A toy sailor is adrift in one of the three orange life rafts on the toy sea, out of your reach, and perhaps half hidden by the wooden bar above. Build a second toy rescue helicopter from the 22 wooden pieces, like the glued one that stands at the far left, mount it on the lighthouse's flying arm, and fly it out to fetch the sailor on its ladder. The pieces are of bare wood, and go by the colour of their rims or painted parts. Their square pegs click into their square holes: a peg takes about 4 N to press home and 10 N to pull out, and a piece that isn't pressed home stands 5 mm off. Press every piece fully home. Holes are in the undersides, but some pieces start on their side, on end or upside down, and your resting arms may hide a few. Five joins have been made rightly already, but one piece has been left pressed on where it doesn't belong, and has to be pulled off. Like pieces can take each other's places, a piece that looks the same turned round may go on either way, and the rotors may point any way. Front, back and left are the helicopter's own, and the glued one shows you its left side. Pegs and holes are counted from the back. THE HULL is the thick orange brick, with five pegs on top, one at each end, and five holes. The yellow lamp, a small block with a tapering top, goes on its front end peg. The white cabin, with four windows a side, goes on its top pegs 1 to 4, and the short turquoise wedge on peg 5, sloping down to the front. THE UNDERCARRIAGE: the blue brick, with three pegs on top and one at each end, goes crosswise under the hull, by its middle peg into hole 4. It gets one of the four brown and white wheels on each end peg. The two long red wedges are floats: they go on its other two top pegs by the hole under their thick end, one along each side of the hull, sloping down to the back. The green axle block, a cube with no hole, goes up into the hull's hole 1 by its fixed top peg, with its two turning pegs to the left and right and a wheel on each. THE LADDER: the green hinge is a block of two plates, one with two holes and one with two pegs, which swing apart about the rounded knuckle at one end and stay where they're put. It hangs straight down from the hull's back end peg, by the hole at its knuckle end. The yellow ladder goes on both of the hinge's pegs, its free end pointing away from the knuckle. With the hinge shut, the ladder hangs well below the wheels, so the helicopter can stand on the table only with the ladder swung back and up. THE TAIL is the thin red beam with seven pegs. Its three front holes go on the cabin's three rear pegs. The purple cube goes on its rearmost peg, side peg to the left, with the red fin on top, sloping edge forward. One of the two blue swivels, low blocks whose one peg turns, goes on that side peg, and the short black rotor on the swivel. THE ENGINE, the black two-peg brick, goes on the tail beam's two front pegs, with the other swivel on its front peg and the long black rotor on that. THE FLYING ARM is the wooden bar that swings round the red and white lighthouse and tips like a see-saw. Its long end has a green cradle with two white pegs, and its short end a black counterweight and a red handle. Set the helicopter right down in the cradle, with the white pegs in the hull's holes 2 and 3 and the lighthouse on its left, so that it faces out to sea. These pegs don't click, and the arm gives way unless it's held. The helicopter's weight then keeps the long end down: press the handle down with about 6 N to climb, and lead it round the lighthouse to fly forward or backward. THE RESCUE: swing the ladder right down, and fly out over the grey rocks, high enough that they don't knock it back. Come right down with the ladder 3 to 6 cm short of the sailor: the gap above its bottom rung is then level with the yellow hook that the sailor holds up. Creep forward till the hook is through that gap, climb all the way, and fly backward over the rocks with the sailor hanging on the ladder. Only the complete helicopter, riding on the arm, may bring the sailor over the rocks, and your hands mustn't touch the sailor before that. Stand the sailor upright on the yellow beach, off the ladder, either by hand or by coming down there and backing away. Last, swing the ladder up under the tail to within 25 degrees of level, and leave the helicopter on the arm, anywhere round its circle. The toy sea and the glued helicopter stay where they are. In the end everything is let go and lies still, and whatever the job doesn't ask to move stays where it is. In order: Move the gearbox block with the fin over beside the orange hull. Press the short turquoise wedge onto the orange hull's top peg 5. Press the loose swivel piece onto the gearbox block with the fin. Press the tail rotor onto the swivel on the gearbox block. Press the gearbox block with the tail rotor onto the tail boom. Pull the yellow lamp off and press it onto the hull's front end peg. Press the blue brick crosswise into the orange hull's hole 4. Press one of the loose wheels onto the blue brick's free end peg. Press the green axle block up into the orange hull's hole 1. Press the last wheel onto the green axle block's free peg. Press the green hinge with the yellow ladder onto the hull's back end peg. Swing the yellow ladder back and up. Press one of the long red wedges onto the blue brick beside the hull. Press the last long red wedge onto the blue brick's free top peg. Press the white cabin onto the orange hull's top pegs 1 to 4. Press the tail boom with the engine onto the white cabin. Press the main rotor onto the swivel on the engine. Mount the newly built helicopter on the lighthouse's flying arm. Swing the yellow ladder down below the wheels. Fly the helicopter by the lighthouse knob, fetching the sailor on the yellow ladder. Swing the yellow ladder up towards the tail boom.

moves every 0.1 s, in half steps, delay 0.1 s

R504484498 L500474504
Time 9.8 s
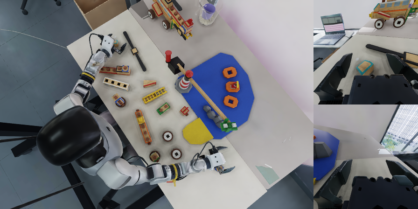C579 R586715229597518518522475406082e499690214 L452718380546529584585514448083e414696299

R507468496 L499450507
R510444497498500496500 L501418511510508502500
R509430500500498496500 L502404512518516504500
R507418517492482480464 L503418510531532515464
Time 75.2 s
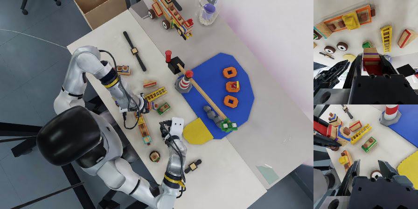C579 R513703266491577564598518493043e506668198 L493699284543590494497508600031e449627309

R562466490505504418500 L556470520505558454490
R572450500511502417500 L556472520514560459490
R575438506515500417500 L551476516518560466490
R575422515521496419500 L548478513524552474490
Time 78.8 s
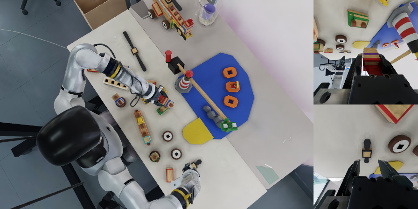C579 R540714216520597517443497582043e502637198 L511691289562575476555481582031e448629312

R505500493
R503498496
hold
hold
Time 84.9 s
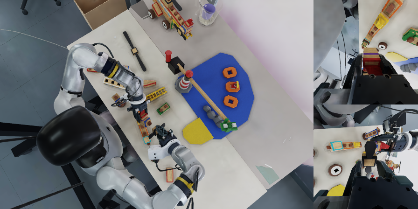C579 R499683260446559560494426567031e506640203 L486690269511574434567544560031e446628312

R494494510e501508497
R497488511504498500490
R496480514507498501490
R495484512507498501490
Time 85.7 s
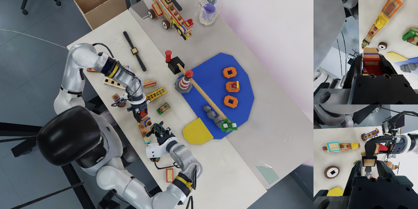C579 R498682262445558561493425565031e506641203 L486690269511574434567544560031e446628312

hold
R497502511
R493504522498502501490
R492504520
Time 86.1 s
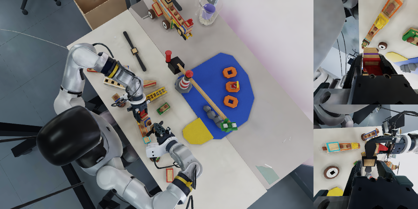C579 R497683263445558560493425566031e506641203 L486690269511574434567544560031e446628312

R493502513
R494502505
R496502505
R497502504
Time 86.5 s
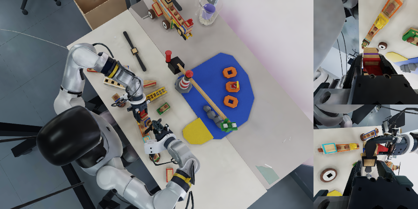C579 R496683265445558561495425566031e506641204 L486690269511574434567544560031e446628312

hold
hold
R498504501
R498504501
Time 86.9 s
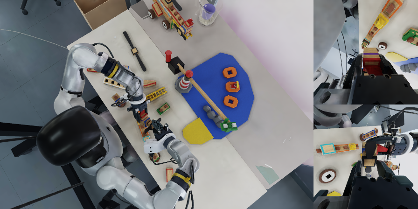C579 R496683265445557561495425566031e506641204 L486690269511574434567544560031e446628312

R498502501
R496504500
R491506500
R495500503
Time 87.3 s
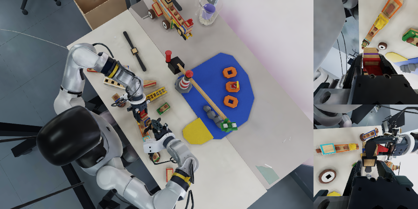C579 R495684266446558561495425566031e506641204 L486690269511574434566544560031e446628312

R498494505
R495496498
R491500491
R494504492
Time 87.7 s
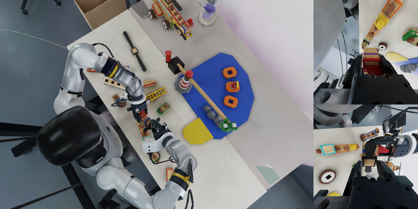C579 R495684266447558561495425566031e506641204 L486690269511574433567544560031e446628312

R495508491
R500510496e504512498
R505510497e505514502
R508504503
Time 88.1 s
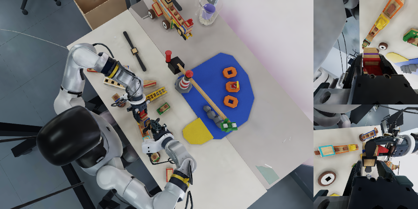C579 R494685266446555563497424565031e506642203 L486690269510574434566544560031e446628312

R509498504497496495490
R506496503
R505494504
R499492503
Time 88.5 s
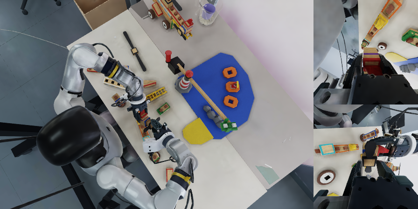C579 R495684266445558560494425566031e507642204 L486690269511574434566544561031e446628312

R496492500
R493494495
R492496493
R497504495
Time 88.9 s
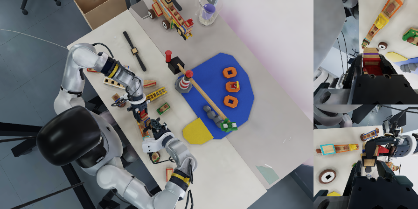C579 R494684266446559561494426567031e506642203 L486690269511574433567545560031e446628312

R504510498
R495510503501496502490 L504496500499498498490
R487506505498494501490 L510490497498498496490
R480508504498494501490 L517484493496500493490
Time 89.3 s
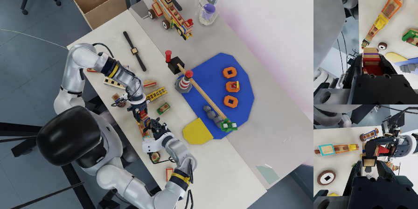C579 R494685266446557561495425566031e507642204 L486690269511574434566544561031e446628312

R475508504497492504490 L524478490494500489490
R478506500497490504490 L521478489494500489490
R483504498497488504490 L519480490494500489490
R485502497500492504490 L521480489493500488490
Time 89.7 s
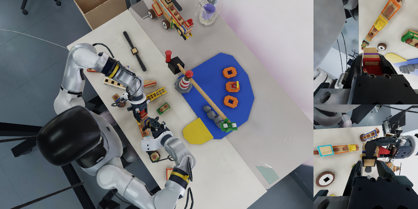C579 R493686267445558560494426567031e507642204 L486690269510575435565545561031e447628311

R485502497504498507490 L520478487493500488490
R485502497500500500490 L520478487493500488490
R485502497496496493490 L520480487493500488490
R485502497495492496490 L520480487493500488490
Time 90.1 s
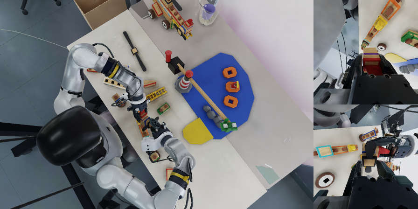C579 R493685267447558562495425566031e507643204 L486690269510575435565544561031e447628311

R485502497498490505490 L521478489493500488490
R492498497501494506490 L513486491494500492490
R500496496502498504490 L505492493495500496490
R506494495 L502496495
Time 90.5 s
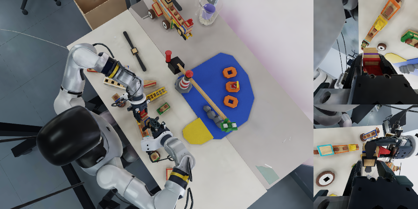C579 R494685267446558561494425566031e507642204 L486690269510575435566544561031e447628311

R510492493501500502490 L498498496497500499490
R507494496
R504496495
R504498498 L496502500
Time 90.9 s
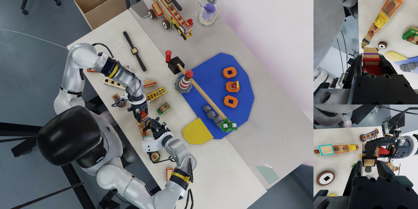C579 R494684266445558561494425566031e507642204 L486690269512574434567544561031e446628312

L496502502
L496502502
L496504502
L496504502
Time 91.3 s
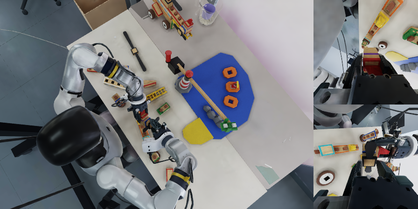C579 R494684266445557561494425566031e507642204 L486689268512574433567544560031e446628312

L496502502
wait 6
R504500498
R506498495
R506498495
R505500497
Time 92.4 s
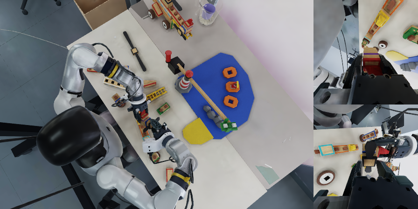C579 R494684266445557561495424565031e507642204 L487689268513573433567544560031e446628312

L496504502
L496504502
L496504502
L496504502
L496504502
L496504502
L496504502
L496504502
L496504502
L495504503
L495506503
R505500497 L496504502
R507498496 L496504502
R507498496 L495506503
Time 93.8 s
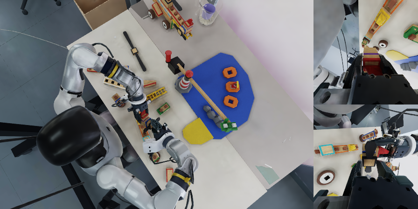C579 R495683266444556561495424565031e507642204 L487689268513573432567544560031e446628312

R506498499 L495506503
R504500500 L493508504
R504500500 L493508504
R504500500 L493508504
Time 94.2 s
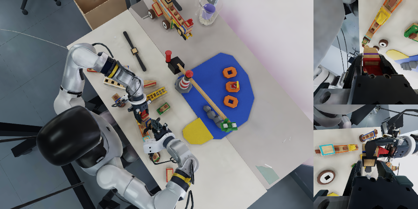C579 R495683265444556561495424565031e507642204 L487688268513572432567544560031e446628312

R504500500 L494508505
R504500500 L494508505
R504500500 L494508505
R504500500 L493508504
R504502500 L493508504
R504502500 L493508504
R504502500 L494508505
R504502498 L494508505
R492508502497500499490 L501502502500500500490
R480516508497498499490 L506496499499500498490
R472518508497494499490 L513488495499500494490
R469516505498492501490 L524478490496500488490
R476510501496488505490 L527476488495500487490
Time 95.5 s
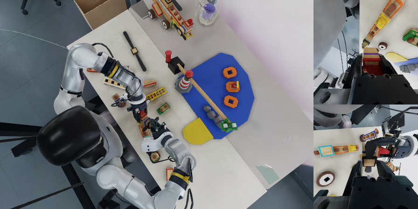C579 R493685267445558561494425566031e507643204 L485690269510575434565545561031e446628312

R480508501496484505490 L529476487494500485490
R484504499501492506490 L529474487493500483490
R482500500507498505490 L530474484492500484490
R481500499502496495490 L530472484491500482490
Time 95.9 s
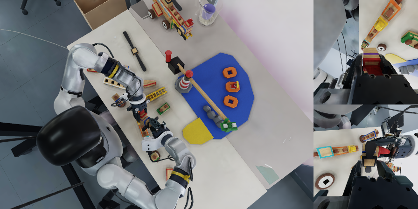C579 R493686267444556561496425566031e507644203 L485690269509575435565545562031e447628311

R481502499494494489490 L531472486491500482490
R479504500495490496490 L527474488492500484490
R478508500497488506490 L523478488493500488490
R486504499500490509490 L511488492495502491490
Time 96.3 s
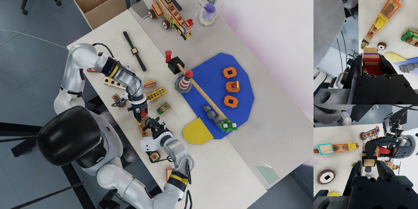C579 R494685267448559562494425566031e506643202 L486690269511575435565544562031e447628311

R495500498500496504490 L502496495495502496490
R500498496 L496500497497502499490
R502496495499498503490 L490504498
R500498496 L491504500
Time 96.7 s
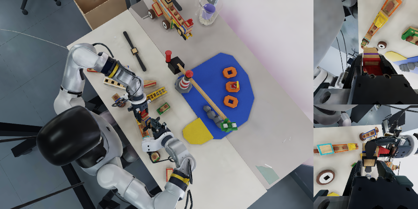C579 R495684266446558562494425565031e506644202 L487689269513574433566544561031e446628312

R496502497 L489506501
R496504500 L490508503503502505490
R496504500 L490508503503502505490
R496504500 L490508503503502505490
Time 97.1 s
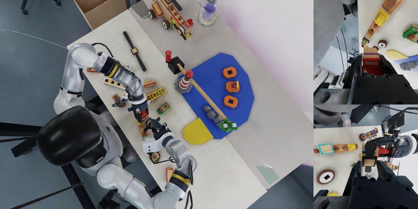C579 R495684266446557561494425565031e506644203 L487689268513573433567543560031e446628312

R496504500 L490508503503502505490
R496504500 L490508503503502505490
R497502499 L492506502
L495506503
L495504503
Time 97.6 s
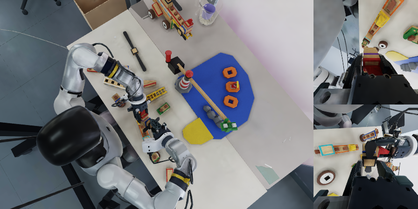C579 R494684266445557561494425566031e507644203 L486689268512573433567544560031e446628312

L496502502
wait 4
R498502501
R495504503
R495504503500500500514
R496502502499500498513
R498500501500498500512
R493498499 L509496495
